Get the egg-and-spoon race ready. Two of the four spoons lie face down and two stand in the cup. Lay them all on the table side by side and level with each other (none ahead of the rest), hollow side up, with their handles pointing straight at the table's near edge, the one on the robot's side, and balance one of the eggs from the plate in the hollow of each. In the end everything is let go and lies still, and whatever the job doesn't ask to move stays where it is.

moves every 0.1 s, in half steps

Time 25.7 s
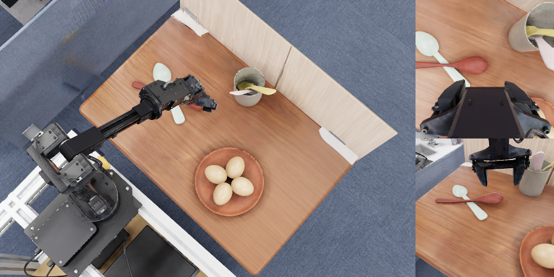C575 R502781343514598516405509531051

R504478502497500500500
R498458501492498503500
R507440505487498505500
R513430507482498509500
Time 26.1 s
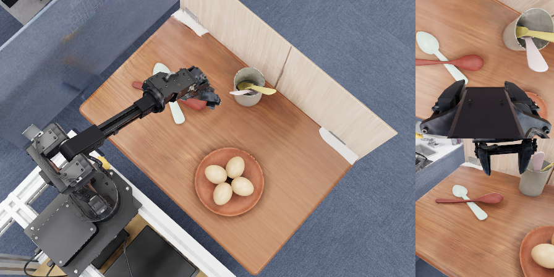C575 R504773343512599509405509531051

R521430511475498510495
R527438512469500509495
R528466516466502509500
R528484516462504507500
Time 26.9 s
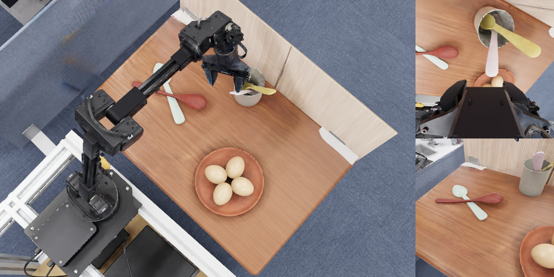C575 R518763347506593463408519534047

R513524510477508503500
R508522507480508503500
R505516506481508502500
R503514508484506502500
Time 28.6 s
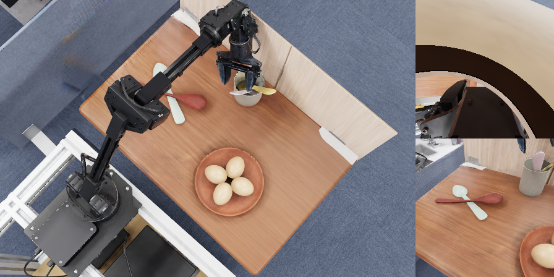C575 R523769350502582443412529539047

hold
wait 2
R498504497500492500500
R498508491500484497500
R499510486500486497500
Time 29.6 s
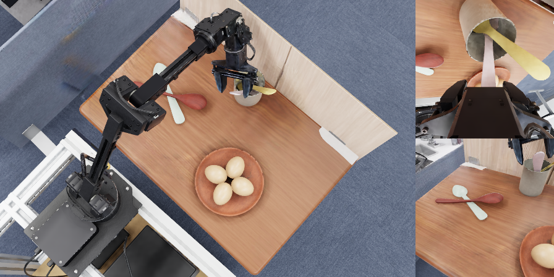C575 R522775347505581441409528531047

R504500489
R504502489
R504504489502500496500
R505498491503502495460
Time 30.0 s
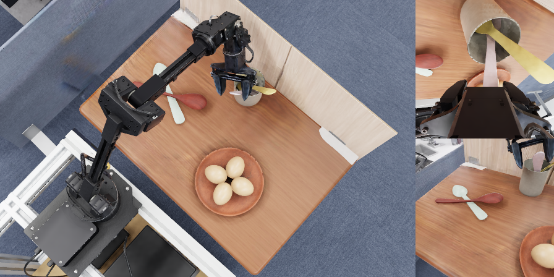C575 R521776346506581441409528530040

R505494493503502495460
R508492494502502496468
R506492495502502499479
R506492495503502498479
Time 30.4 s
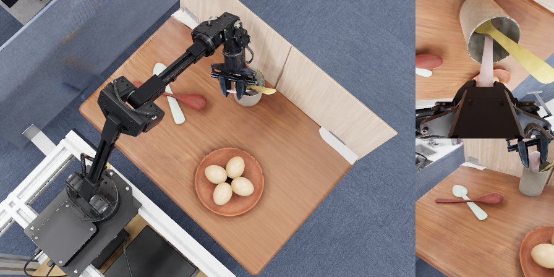C575 R521776346506581442409529530022

R506494495503502498479
R505494496
R503496498
hold
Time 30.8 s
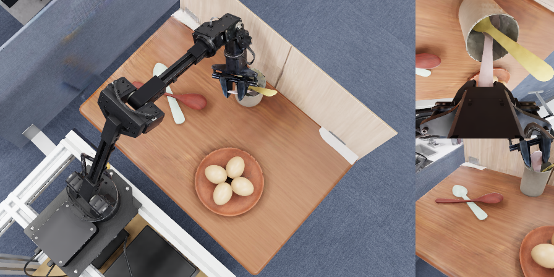C575 R522776345506581442409529531022

hold
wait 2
R497492502497498502490
R494484505494498505490
R488476504491500507490
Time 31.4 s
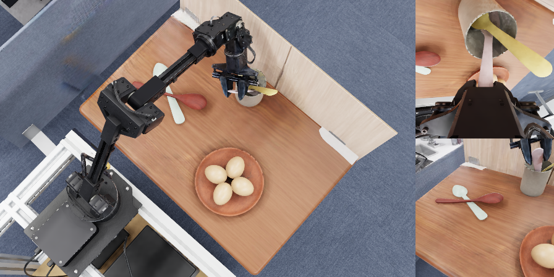C575 R522774345505581441409528531022

R487470505489502509490
R485466507488502507490
R485462507488500504490
R485458507493500501490
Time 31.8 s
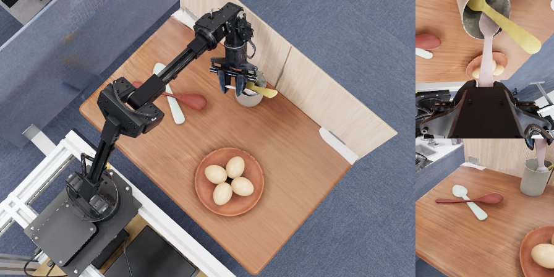C575 R520765344501577436410528533022

R482456509
R477454506505496496490
R471454502513492495490
R465448497524488492490
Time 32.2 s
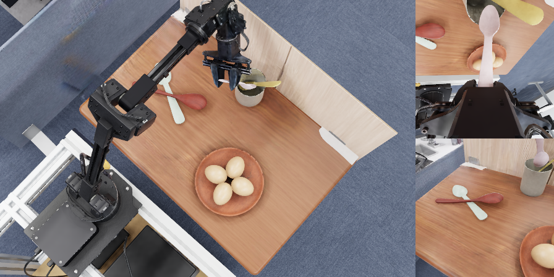C575 R517757345503578437410529532022

R461452492528486493490
R463468486531486501490
R467486480531486507490
R472510477528486513490
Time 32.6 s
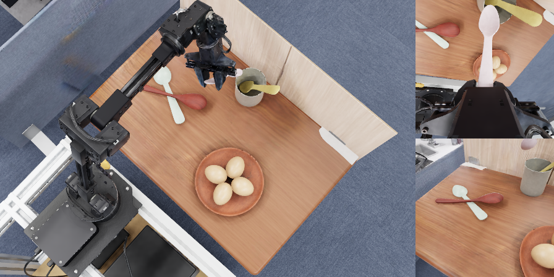C575 R510751342509591459406522527022

R472526477528484519490
R472536471529488521490
R472540471530490522490
R471540469532492518490
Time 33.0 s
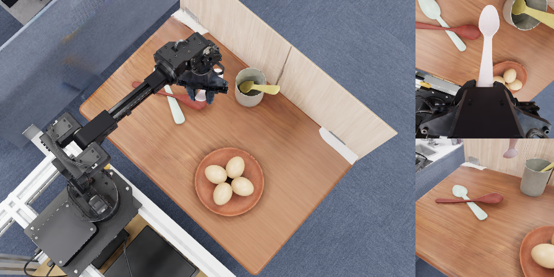C575 R504759338499598480402503520022

R472542471532496515490
R471542469533500513490
R471544469536502510490
R470544465535508506490
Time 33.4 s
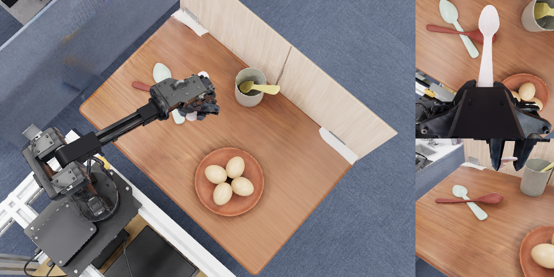C575 R499768332492600505402491517022

R470546465535512503490
R469548466534516499490
R470548465530520497490
R470548465528524493490
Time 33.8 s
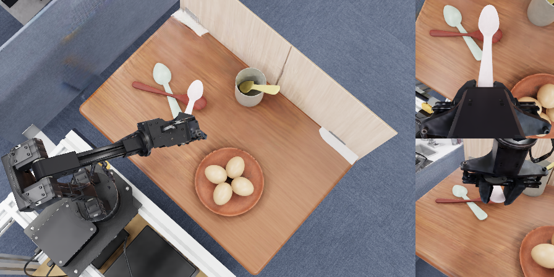C575 R493777326497595530404489525022

R471548467524528492490
R469548466518532491490
R470546468516534488490
R471548467510534487490
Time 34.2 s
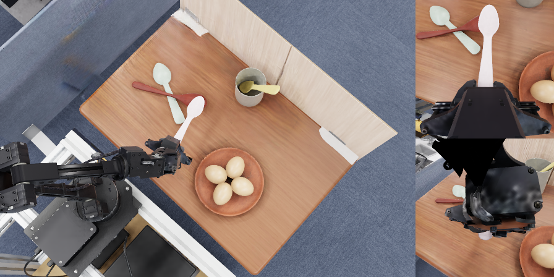C575 R488787319514590541410494544022

R473546468504536489490
R481526482502522496490
R483524488502514499490
R487530490500514497490
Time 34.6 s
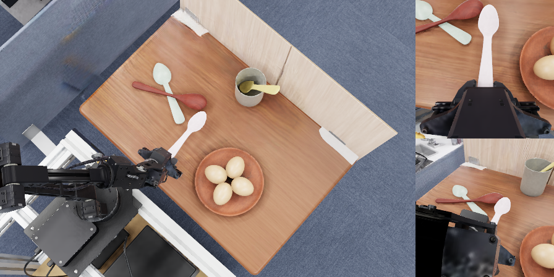C575 R485793315526588539418499558022

R483532488499514498490
R488520494498508501490
R488520497499504506490
R490522500501502504490
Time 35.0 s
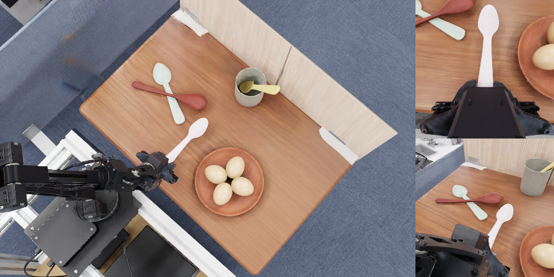C575 R484796314531587537422501562022

R489524499499504506490
R489522499
R490516500
R490518500
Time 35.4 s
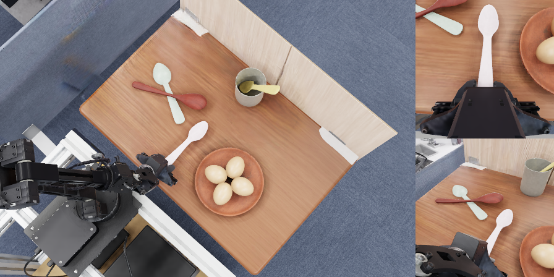C575 R484799313532587536423501564022

R493520501
R492520499
R490514500
R491508502
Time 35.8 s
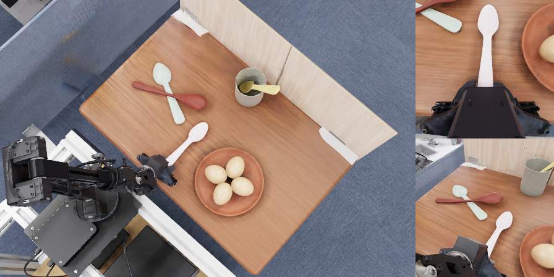C575 R484801313532588536423501564022

R493506501
R493504501
R493504501
R493504501
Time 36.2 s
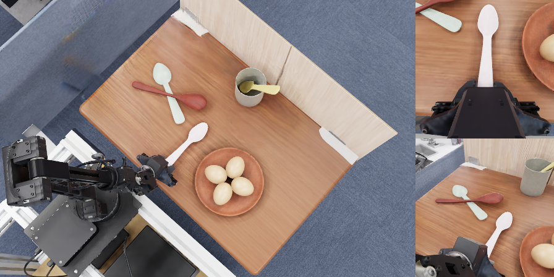C575 R484801313531588536424501565022

R496504501
R497504500
hold
hold
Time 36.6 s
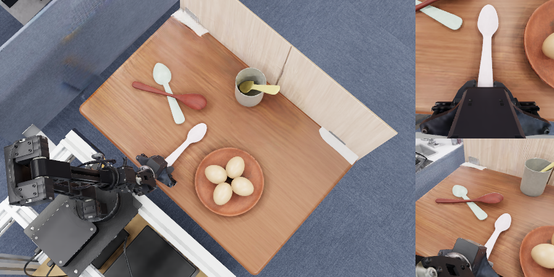C575 R483802313530588536424500564022

hold
R498500501499500498514
R500500500499500498513
R500500500500500500510
hold
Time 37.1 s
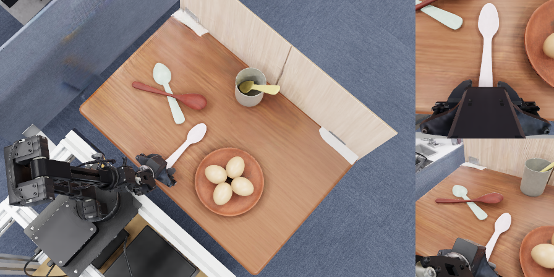C575 R483802313530588536424500565033

hold
hold
R504484502502500499500
R509468505503498498500
R517460509504490492500
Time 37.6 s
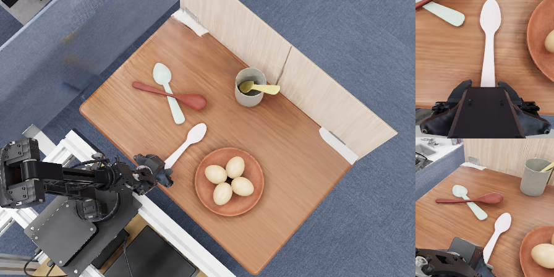C575 R482800313527590535423498563033

R518460514504482492500
R519470518503474495500
R520480522505468496500
R518488524504464499518
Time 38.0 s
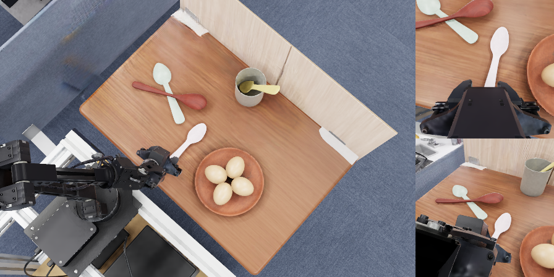C575 R485794318522587544411499546037

R515492526504460502518
R517492528504460502510
R518492526504460502500
R518494526504460502500
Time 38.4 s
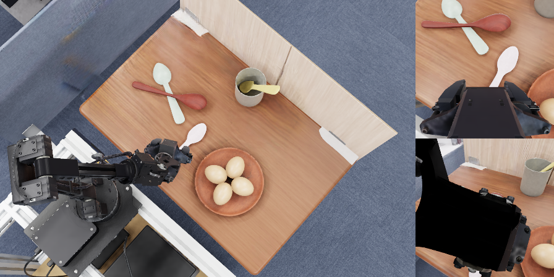C575 R488793322509586550403497524050

R518494526504462502500
R514494527504460502500
R515494529503460500500
R517494528503460500500
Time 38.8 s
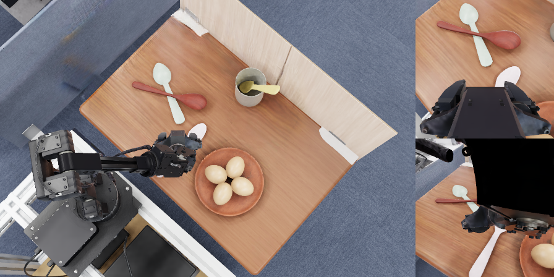C575 R491791328493584553400495494050

R517494528506460501500
R515496529504460502500
R515496526504460502500
R517498528506458501500
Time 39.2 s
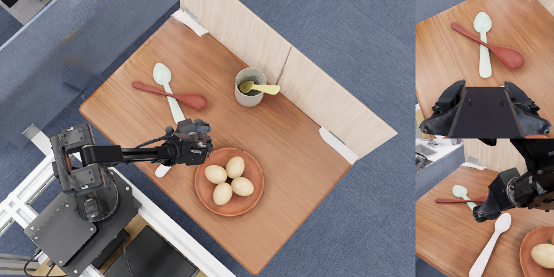C575 R494790332479583552405495469050

R517498528503460500500
R515500529503460500500
R515500529506458501500
R515504526504458502500
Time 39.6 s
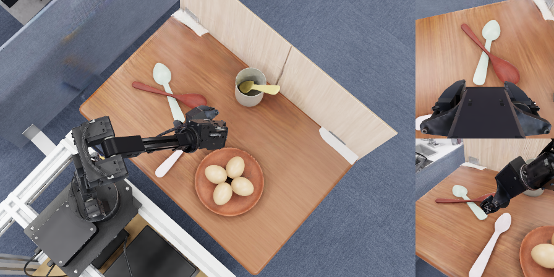C575 R497790338462580546420496441050

R517504528503460500500
R514506527503460500500
R514506527506460501500
R514510527506460501500
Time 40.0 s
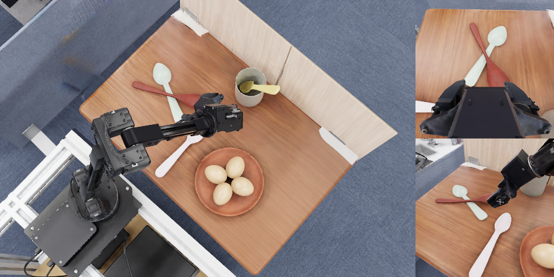C575 R500791343450579536439498421050

R514514525503464500500
R509510518501476502500
R508508514501480502500
R509508511502480499500
